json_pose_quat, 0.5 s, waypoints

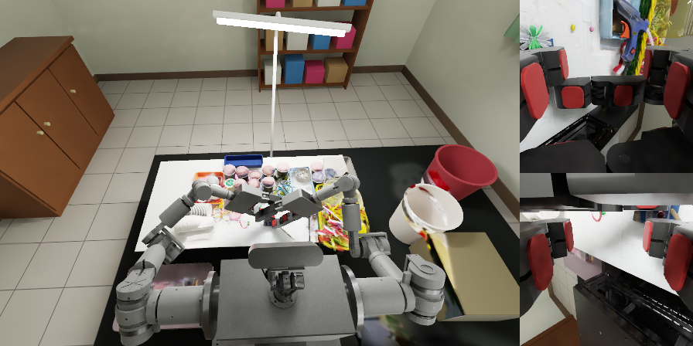R 426 11 81, 0 72 -70, 1 -70 -72, 106. L 477 -64 89, 2 -82 -58, -1 -58 82, 106. Camera -127 54 1184, 62 -2 -79, -4 -100 -1
{"right": {"position": [0.426, 0.011, 0.081], "rotation": [0.390, -0.921, -0.002, -0.002], "gripper": 0.106}, "left": {"position": [0.477, -0.064, 0.089], "rotation": [0.461, 0.887, -0.002, 0.010], "gripper": 0.106}}

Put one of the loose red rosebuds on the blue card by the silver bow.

{"right": {"position": [0.426, 0.017, 0.081], "rotation": [0.395, -0.919, 0.000, 0.000]}, "left": {"position": [0.477, -0.060, 0.089], "rotation": [0.461, 0.887, -0.004, 0.011]}}
